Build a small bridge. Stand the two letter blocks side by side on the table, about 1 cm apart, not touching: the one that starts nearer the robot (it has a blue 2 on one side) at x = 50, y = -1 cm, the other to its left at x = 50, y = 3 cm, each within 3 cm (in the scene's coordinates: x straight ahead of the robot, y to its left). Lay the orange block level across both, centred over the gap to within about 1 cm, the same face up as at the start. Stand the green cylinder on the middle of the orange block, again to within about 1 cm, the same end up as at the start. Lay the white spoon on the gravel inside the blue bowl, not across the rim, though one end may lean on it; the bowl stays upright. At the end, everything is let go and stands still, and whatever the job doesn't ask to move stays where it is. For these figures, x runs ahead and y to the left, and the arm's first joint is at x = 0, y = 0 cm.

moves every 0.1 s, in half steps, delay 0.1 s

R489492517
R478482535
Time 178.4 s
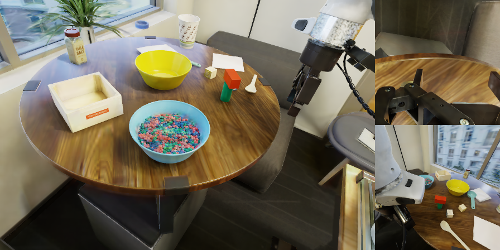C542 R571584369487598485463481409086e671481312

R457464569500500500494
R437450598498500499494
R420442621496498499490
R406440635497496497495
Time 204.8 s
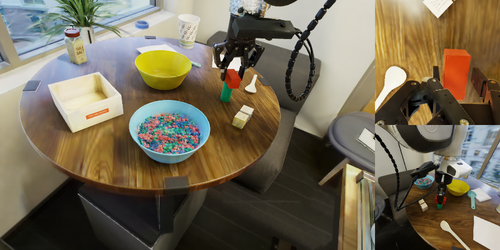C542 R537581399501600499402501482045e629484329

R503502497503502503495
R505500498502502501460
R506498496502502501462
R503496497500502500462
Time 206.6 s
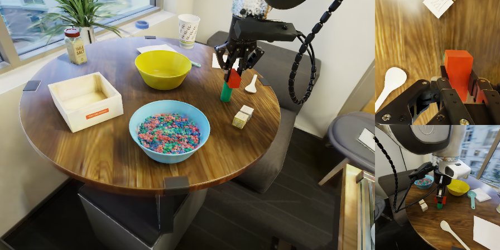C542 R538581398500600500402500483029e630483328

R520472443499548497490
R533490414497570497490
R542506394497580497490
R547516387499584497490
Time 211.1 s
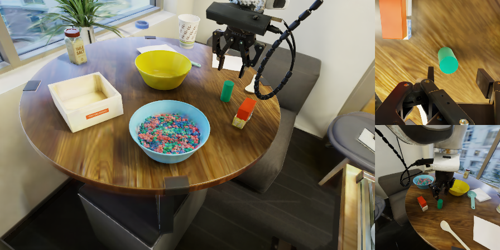C542 R536577399500600500415500552059e629484328

R503496497
R503498497
R503498497
R503498497
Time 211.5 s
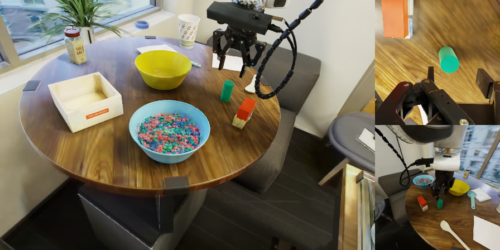C542 R536576399500600500414500552059e630484328

hold
hold
R503502499
R503504499
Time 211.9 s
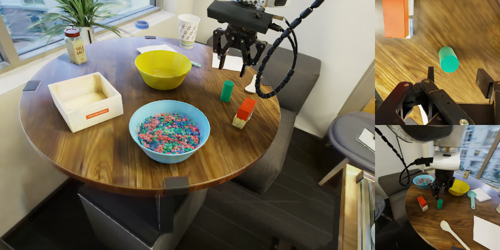C542 R536576399500600500414500552059e630484328

R503504499
hold
hold
hold
hold
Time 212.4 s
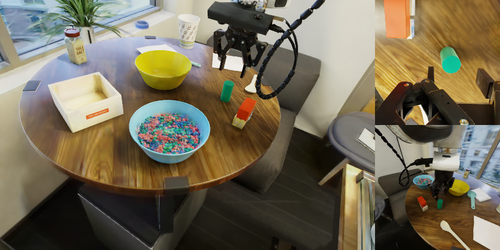C542 R537576398500600500414500552059e630484328

hold
R497516501
R497530501
R497552503
R494570504
R492574505
R491570507
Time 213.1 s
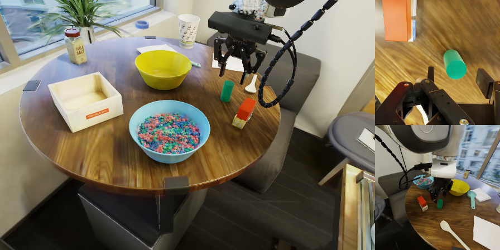C542 R538582398500600500414500552059e630484328

R488550508
R488530508
R488514508500500500490
R488508508502500501490
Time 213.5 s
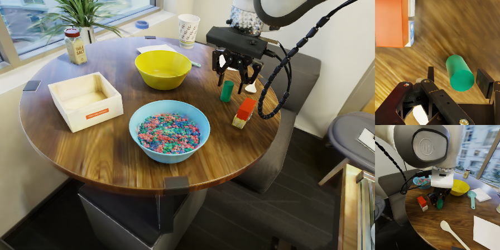C542 R538589397501600499414501552058e628484329

R486508508502500501486
R488508508502500501495
R488508508500500500489
R491508507500502500494
